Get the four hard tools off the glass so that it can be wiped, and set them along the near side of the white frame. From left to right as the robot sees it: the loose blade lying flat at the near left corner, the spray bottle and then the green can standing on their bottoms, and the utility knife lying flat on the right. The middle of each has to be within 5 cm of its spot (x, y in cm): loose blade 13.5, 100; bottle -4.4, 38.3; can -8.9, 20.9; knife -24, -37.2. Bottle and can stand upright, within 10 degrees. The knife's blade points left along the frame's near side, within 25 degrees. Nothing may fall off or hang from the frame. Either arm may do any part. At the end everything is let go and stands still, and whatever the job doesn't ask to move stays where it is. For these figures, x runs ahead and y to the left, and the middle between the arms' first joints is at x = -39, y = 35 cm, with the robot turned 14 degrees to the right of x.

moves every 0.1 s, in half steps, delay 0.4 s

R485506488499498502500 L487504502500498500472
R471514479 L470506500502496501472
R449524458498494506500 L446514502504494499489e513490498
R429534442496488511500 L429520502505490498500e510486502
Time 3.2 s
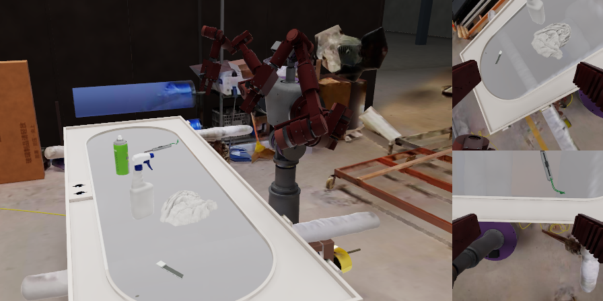C521 R471629807473596488463501593092e512577900 L515603615446582480520535591084e566603566

R418540434495484515500 L415522499508482496500
R411542427493482519500 L403528503510480497500
R410542427491480520500 L398530506511478498500
R410542427488478521500 L398530506512474496500e460490528
R410544427486478522500e463502478 L398532506514474497500e459488530
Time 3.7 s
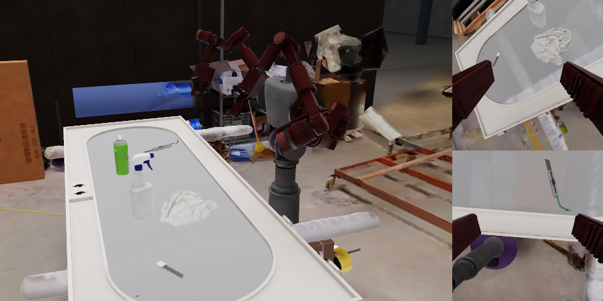C521 R454635792464591480454501589092e505575894 L498608616450584480512530595065e563602568

R410544427486476522500e461506479 L399530504513472498500
R409544429484476522500 L399530504513472498500
R411544427484476522500 L400532506515472499500
R412546426482476519500 L399534504515474499500
R412548426483478517500 L399534504513476500500
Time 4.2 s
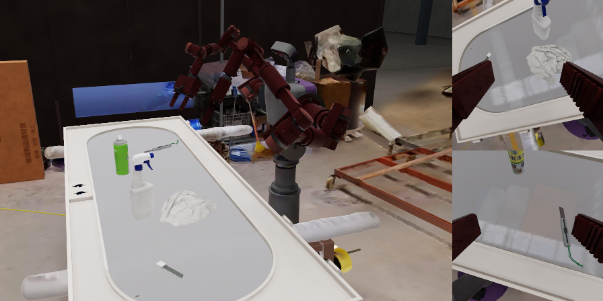C521 R429644772452578460436501577092e493576888 L471616618457588480490517598065e551602576

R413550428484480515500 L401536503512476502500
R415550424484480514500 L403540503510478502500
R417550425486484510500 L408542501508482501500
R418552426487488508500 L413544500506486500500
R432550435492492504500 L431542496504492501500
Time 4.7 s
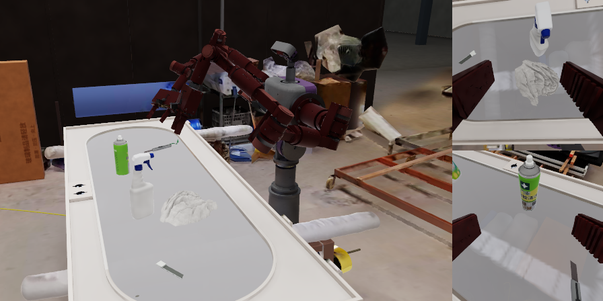C521 R407653754450562440423500564092e479583880 L447624619461590483469504595065e540603586

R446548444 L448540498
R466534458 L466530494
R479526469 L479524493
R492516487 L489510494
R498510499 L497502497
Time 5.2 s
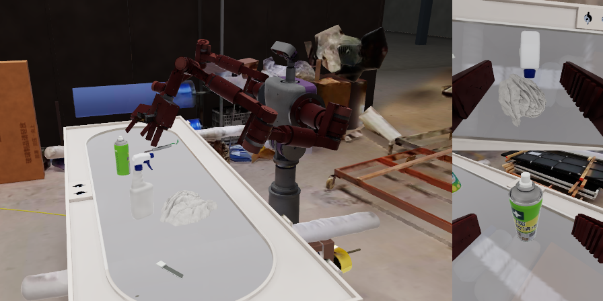C521 R386665734452553430417500556092e463595867 L427637619462591484459499591065e531606595

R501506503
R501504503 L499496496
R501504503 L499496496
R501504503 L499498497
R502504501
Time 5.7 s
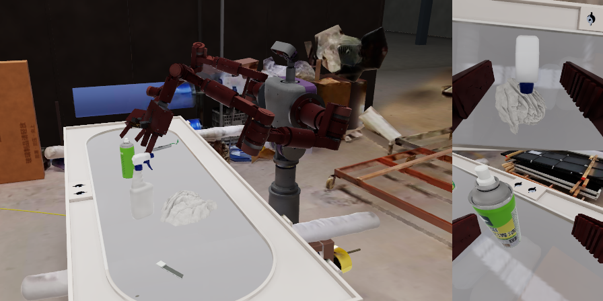C521 R384667731453553430417500556092e460597862 L425639619462591484459499591065e529608597

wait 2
R506500494 L491514495
R512500490499498502500 L482528491
R522502480499494502500 L477542492
R530504475500492500500 L476550491
R531502473500492500500 L481542493500502500483
R529502474500494500500 L487530495500502500483
R522502480 L493516495500500500460
R516502486 L499508497500500500460
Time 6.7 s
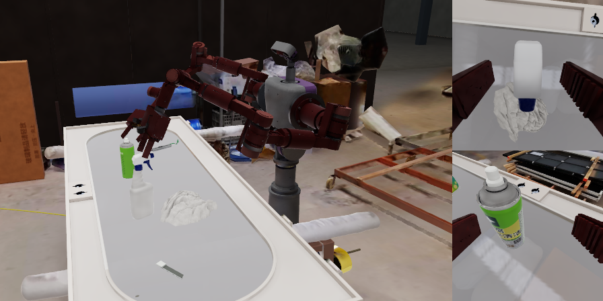C521 R388668728454552428416499554092e460596860 L420647617462591484459499591065e528611597

R508500495 L499504502500500500471
R503500497 L500502500500500500471
L500500500500500500471
hold
hold
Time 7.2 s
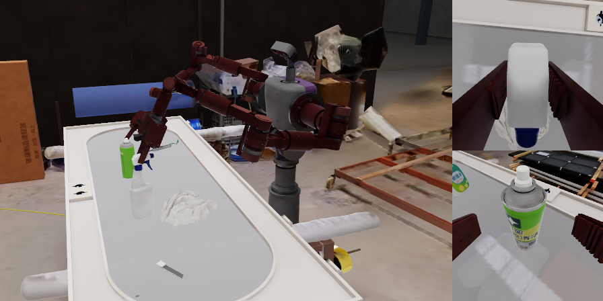C521 R393667723457552427414500551092e459595857 L419651616461591484460499592030e528613597

hold
R495508490
R489516479
R480526467
R476530460
R479532458
R479530458
R484522469
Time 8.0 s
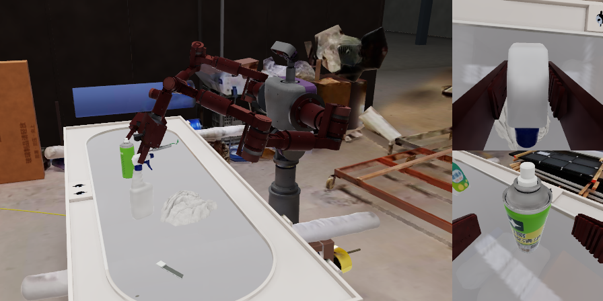C521 R391671720457553427414500551092e457597853 L419651616461591484460499592030e528613597

R489516479
R495510490500500500460
R498504495500500500460
R498502499500500500460
R500502500500500500460
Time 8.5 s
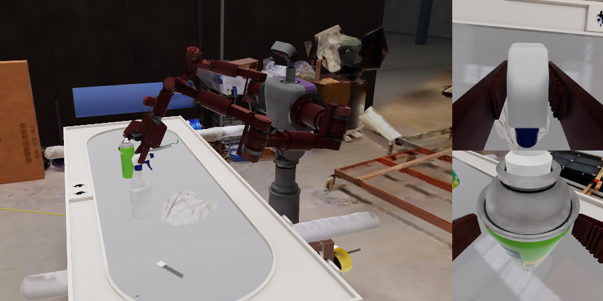C521 R386677711457553427414500551082e453602844 L419651616461591484460499592030e528613597

R500500500502500501460
R500500500502500501460
hold
hold
hold
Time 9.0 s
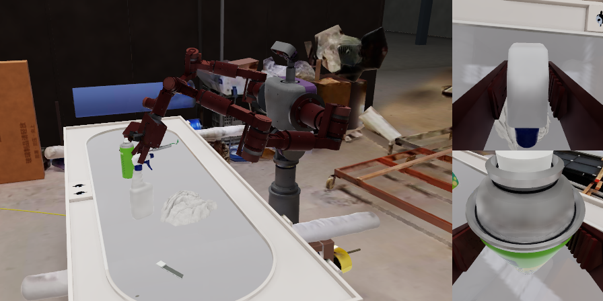C521 R386677710457552427414500551065e452602843 L419651616461591484460499592030e528613597

R500484500 L500478500
R502470501 L500458500
R525460503500496500490 L516426514500512500490
R547456504500494500490 L531400526500524500490
R578462507498486499490 L560408545500540500490
R599470508499478502490 L584426562499554502490
R607482511498474499490 L593456568502562501490
